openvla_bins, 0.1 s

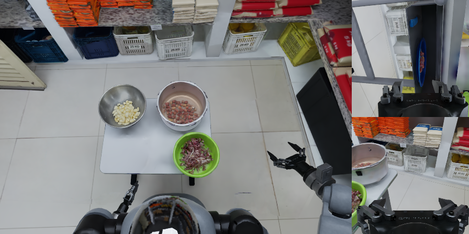R 440 128 964, -32 -49 81, 93 -35 16, 102. L -218 377 1247, 41 -73 55, 9 -56 -82, 59. Camera 1344, 1 -38 -92

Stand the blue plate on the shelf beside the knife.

128 128 128 128 128 128 255 128 129 128 128 128 128 149
